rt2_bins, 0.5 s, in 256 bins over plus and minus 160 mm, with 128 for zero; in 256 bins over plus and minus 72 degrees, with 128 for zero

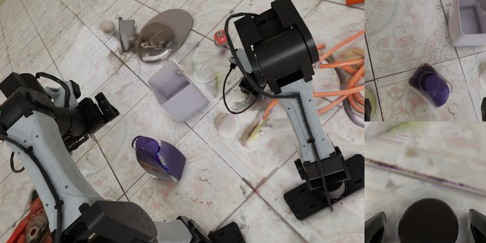R 404 -171 18, 60 37 -71, 55 -84 2, 75. L 285 209 311, 54 -2 -84, 3 -100 4, 98. Camera -225 -83 708, 67 18 -72, -29 -83 -48

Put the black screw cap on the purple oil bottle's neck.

0 123 129 130 130 132 128 202 139 100 128 112 112 121 29
